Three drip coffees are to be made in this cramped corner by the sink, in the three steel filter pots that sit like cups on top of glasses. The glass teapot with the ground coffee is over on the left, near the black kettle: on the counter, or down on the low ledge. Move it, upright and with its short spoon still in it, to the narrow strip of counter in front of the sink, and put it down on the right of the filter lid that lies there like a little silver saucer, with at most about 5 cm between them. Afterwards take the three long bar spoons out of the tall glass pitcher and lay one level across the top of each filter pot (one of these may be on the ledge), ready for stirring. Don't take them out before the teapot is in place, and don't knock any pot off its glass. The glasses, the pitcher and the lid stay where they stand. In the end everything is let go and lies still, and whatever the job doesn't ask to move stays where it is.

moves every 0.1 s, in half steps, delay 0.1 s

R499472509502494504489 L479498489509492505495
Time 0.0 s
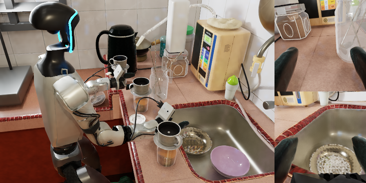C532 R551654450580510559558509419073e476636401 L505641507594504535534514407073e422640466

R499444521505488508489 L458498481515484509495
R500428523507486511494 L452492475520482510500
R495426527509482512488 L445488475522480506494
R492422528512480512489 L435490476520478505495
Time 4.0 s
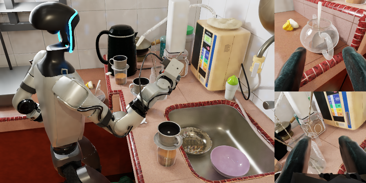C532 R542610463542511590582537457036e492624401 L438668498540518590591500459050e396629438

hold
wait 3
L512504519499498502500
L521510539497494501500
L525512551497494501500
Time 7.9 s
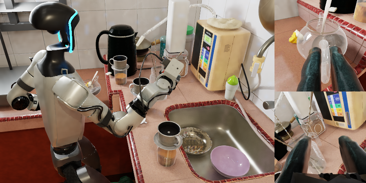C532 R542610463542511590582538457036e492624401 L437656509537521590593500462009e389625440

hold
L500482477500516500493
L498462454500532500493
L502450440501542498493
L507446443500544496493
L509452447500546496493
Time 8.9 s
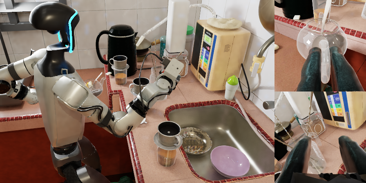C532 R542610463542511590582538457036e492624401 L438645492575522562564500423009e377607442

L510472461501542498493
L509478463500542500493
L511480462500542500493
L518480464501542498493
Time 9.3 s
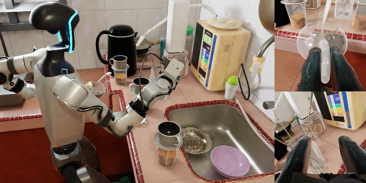C532 R542610463542511590582538457036e492624401 L441640484590521539539500408009e374601448

L518482464500540500493
L524484461497542501493
L529484461497542501493
L536488456499542502493
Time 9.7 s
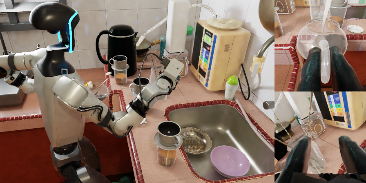C532 R542610463542511590582538457036e492624401 L445637476597520512512501401009e374598456

L542490455499540502493
L552492450499538502493
L559494447499538502493
L549498455499528502493
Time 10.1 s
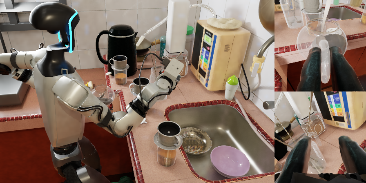C532 R542610463542511590582538457036e492624401 L454634468597519487486501401009e375600464

L549502455498524503493
L554504454497520505493
L561502446499522506493
L540506461499514506493
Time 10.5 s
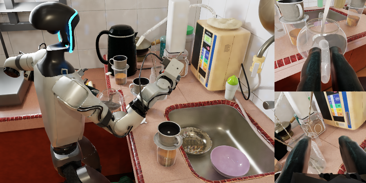C532 R542610463542511590582538457036e492624401 L463633461594519472472501404009e378606471

L540508461499514506493
L550508460497512505493
L565502451498516503493
L542508462496510507493e553546525
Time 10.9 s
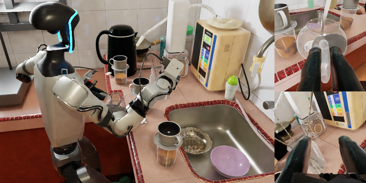C532 R542610463542511590582538457036e492624401 L474633453590519462461502408009e387617477

L540514461498508508493
L550512458496508507493
L567504452496510502493
L544512466499508506493
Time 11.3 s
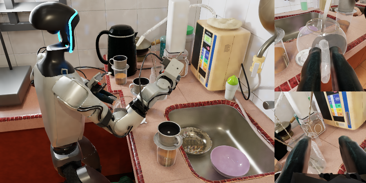C532 R542610463542511590582538457036e492624401 L484632446588519456455502411009e399626480

L544520466499506509493
L554516462499506506493
L569510456499508502493
L547512470501506503493
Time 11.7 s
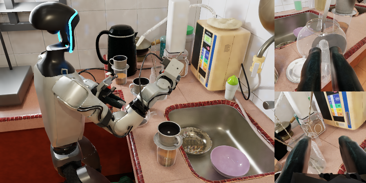C532 R542610463542511590582538457036e492624401 L493634440585520452451500413009e412633480

L545522473
L546524474502502501493
L553520471
L544516478501502498493
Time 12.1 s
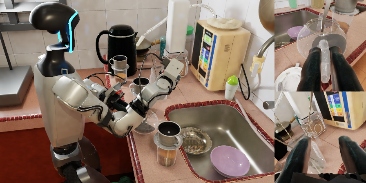C532 R542610463542511590582538457036e492624401 L501638434583522449448499414009e422636477

L531506484
L517508492
L509510496
L508510498
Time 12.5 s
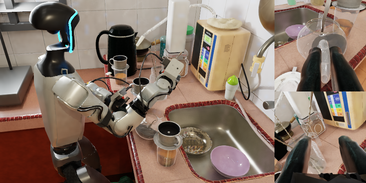C532 R542610463542511590582538457036e492624401 L505642432583523449448498414009e426637475

L507508497
L507506497
L507506497
L507506497
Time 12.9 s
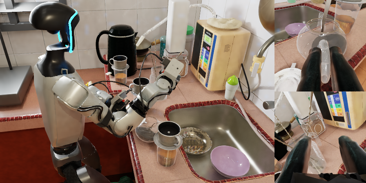C532 R542610463542511590582538457036e492624401 L505645433583523449448499414009e425637474

L508502495
L506498494
L505496496
L504496498
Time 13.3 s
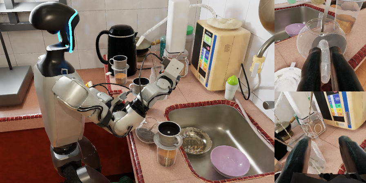C532 R542610463542511590582538457036e492624401 L505646432583522449448499414009e425637474

L504496498
L504496498
L504496498
L504496498
L503496499
